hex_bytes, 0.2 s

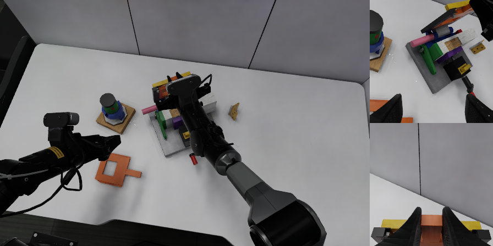R -29 656 400, -36 27 89, 93 0 38, 18. L -189 637 221, 48 68 55, 87 -46 -19, 60. Camera 870, 0 92 38, 100 0 0

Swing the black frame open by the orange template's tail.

809800831800800800D8D800800800800800800673
